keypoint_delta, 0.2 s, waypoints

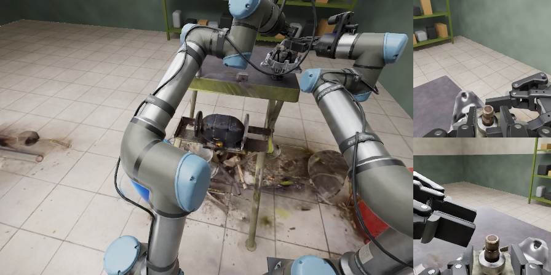R 334 255 751, -62 20 76, 78 0 63, 44. L 305 219 739, 70 39 60, 65 0 -76, 28. Camera 1331, 2 73 68, 100 -2 0

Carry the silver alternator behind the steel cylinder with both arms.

R496503505504499502497499497 L505504505498500503503500496
